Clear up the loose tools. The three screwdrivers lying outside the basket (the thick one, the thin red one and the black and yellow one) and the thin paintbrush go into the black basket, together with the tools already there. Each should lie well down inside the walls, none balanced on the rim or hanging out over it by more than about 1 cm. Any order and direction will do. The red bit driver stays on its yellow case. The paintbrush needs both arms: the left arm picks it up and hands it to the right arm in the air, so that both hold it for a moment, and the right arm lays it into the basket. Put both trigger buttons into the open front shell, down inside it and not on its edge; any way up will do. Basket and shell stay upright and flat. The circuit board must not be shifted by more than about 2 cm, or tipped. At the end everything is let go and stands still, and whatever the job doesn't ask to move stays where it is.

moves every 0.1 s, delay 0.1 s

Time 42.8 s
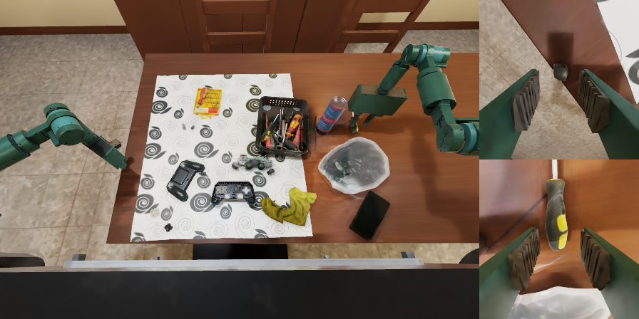C567 R619694368499599490599500487039e622610307 L394694328500600499583500444037e348615276 E500566

R499510501 L500511500
R499507500 L500508500
R500505500 L500506500
R500504500 L500505500
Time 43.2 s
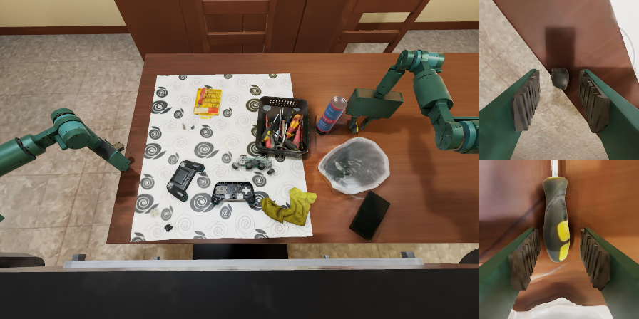C567 R619698369499599490599500487039e621610308 L394698328500600500583500444037e350616275 E500566

R500503500500500500461 L500503500500500500475
R500501500500500500461 L500501500500500500475
R500500500500499500471 L500500500500500500484
R500500500500499500476 L500500500500500500494
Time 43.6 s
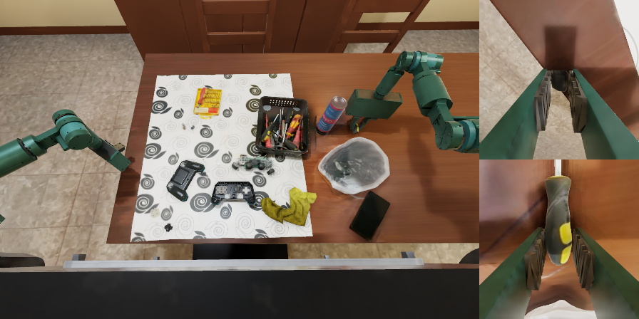C567 R619699369499599490599500488025e621610308 L394699328500600499583500444017e350616275 E500566

R500501500500500500476 L500501500500500500495
R500501500500500500476 L500501500500500500495
R500493500 L500492500500500500505
R500485500 L500485500
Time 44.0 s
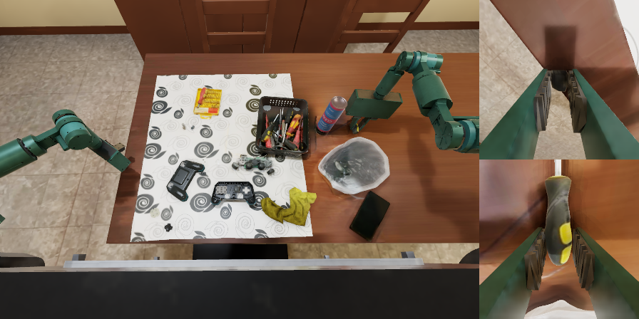C567 R619698368499599490599500488025e621610308 L394699328500600499583500444017e350616275 E500566

R500477500 L500475499
R500471500 L499468500
R501473500 L499471501
R501478500 L500476501
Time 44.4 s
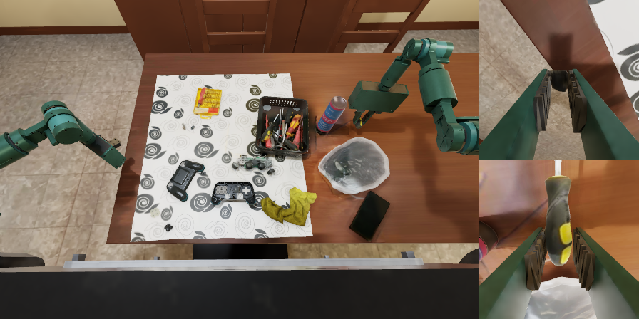C567 R618688369498599490599500489025e622610307 L394689327500600499582500443017e348614277 E500566

R500488500 L500487500e500501500
R500497500 L500497500e502503498
hold
hold
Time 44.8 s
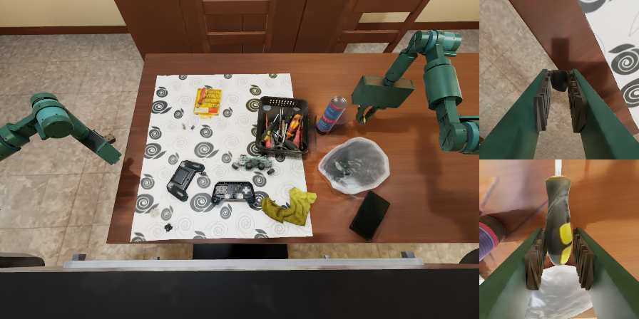C567 R618683369498600490599500489025e623610307 L394683328500600500582500443017e347613277 E500566

hold
R500486500 L508500499500498500500
R500471500 L515500497
R499454501 L527501493500496500500
R499442501 L537501492500494500500
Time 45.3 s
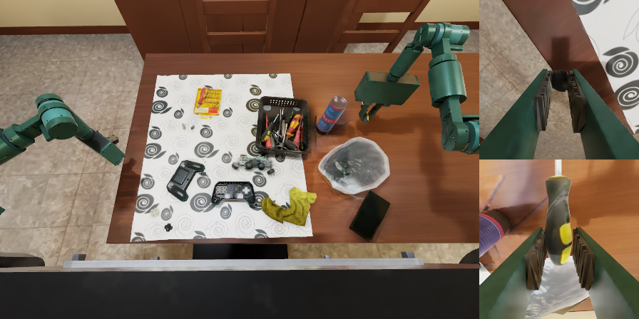C567 R618675368499599489599500489025e624609308 L398684327499600499584500446017e351615278 E500566

R496438502 L544501491500494499500
R492438502 L547501490501493500500
R473449505501509503490 L548501489501493500500
R457460507503518506490 L549500489500493499500
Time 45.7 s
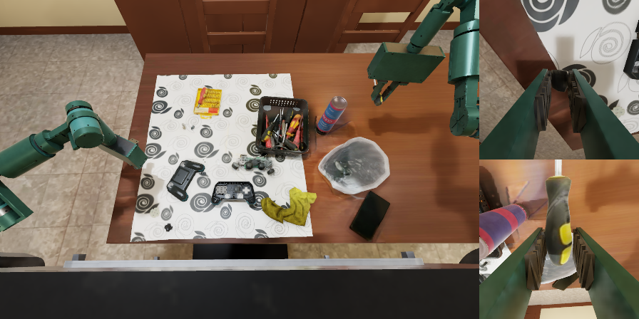C567 R616653368499599489599500488025e625603313 L413684323499600499589500455017e361620280 E500566

R444477509504523507490 L548500490500493500500
R438492510505525507490 L548501490500493500500
R435499510506524507490 L548501489500493500500e546512497
R436500510506524506490 L549500489500493500500e547510495
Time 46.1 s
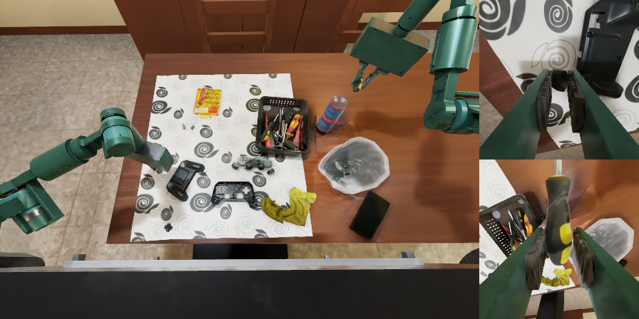C567 R592641373487599499587511453025e608602315 L436684318500600500594500466016e380626282 E500566

R436503510507525506490 L549500489500492499500
R436505510507525505490 L549500489500493499500
R440516508508526504490 L548501489500493500500
R442525508509528504490e448516463 L548500489500493500500
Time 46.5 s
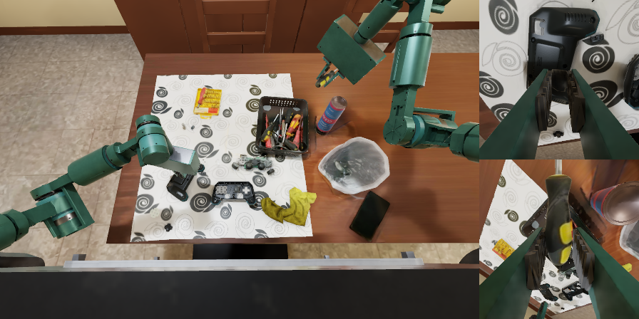C567 R566643378482597516561524425025e588606307 L456685314500600500597500477016e399628281 E500566

R450539505509528503490e457518458 L549500489500493500500
R457547504509527502490 L549500489500493500500
R465553502508525500490 L549500490501493499500
R469556502508524500490 L548500490501493499500
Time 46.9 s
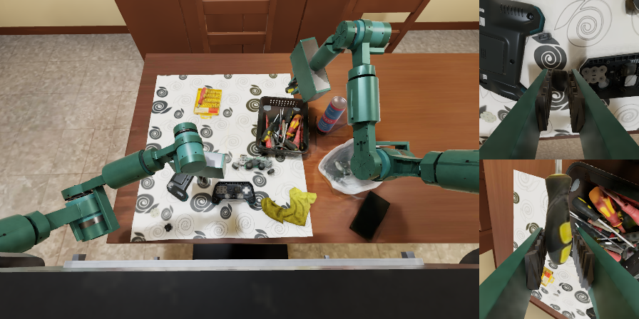C567 R547659382490593536524538411025e572613292 L476685309500600500599500488015e416626280 E500566

R475553503507521499490e494505487 L543502490500493500500
R480548504506519499490e500498502 L539504491500493500500
R491540511504510499490 L524514494500497500500e515491505
R496533515 L510522498e501496508
